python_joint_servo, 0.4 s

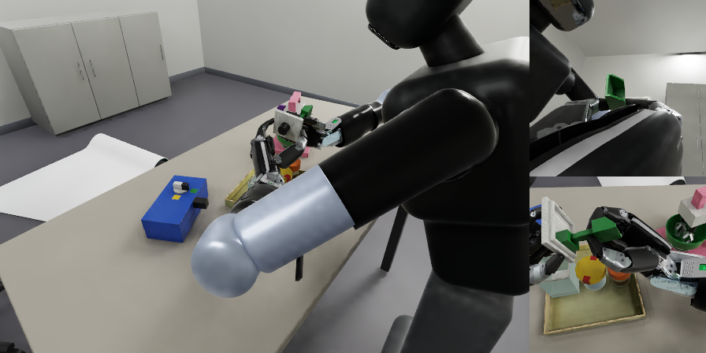R joints -67 -41 67 -95 -65 -39 3, 290 6 206, -32 64 70, 95 26 19, 6, tips 1 37 138, -7 62 128, -10 40 76, -28 43 76, -45 48 72. L joints -58 50 -65 -102 39 -38 31, 306 55 196, 7 -89 45, 97 17 18, 63, tips -21 -2 143, -11 73 131, 0 49 79, 16 48 69, 34 54 70. Camera -32 591 496, 49 -67 -56, -81 -59 0
right.servo_j([-1.176, -0.707, 1.170, -1.655, -1.136, -0.673, 0.049])
right.gripper.move(0.006)
right.move_thumb(0.001, 0.037, 0.138)
right.move_index(-0.007, 0.062, 0.128)
right.move_middle(-0.010, 0.040, 0.076)
right.move_ring(-0.028, 0.043, 0.076)
right.move_little(-0.045, 0.048, 0.072)
left.servo_j([-1.017, 0.872, -1.140, -1.778, 0.678, -0.669, 0.542])
left.gripper.move(0.063)
left.move_thumb(-0.021, -0.002, 0.143)
left.move_index(-0.011, 0.073, 0.131)
left.move_middle(0.000, 0.049, 0.079)
left.move_ring(0.016, 0.048, 0.069)
left.move_little(0.034, 0.054, 0.070)

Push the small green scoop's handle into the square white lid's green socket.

right.servo_j([-1.134, -0.677, 1.116, -1.654, -1.097, -0.628, 0.060])
right.gripper.move(0.000)
right.move_index(-0.007, 0.063, 0.129)
left.servo_j([-1.016, 0.873, -1.138, -1.778, 0.678, -0.668, 0.542])
left.gripper.move(0.019)
left.move_index(-0.011, 0.074, 0.131)
